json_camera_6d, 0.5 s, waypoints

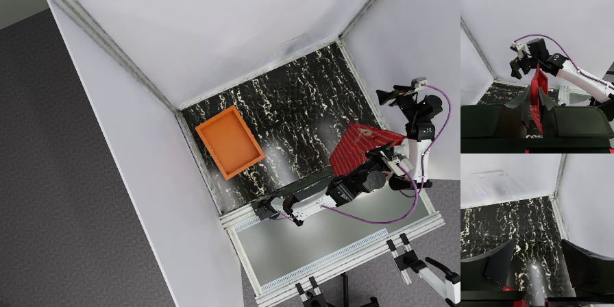R 737 -301 1010, -27 -89 37, 96 -28 4, 84. L 580 -26 780, 78 -63 -4, 63 78 1, 12. Camera 1354, -1 -7 -100
{"right": {"position": [0.737, -0.301, 1.010], "rotation": [-0.062, -0.366, -0.929, 0.960, -0.275, 0.045], "gripper": 0.084}, "left": {"position": [0.580, -0.026, 0.780], "rotation": [-0.021, 0.036, -0.999, 0.631, 0.775, 0.015], "gripper": 0.012}}

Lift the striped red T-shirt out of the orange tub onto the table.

{"right": {"position": [0.737, -0.301, 1.010], "rotation": [-0.062, -0.366, -0.929, 0.960, -0.275, 0.045], "gripper": 0.084}, "left": {"position": [0.577, -0.024, 0.776], "rotation": [-0.029, 0.050, -0.998, 0.636, 0.771, 0.020], "gripper": 0.000}}
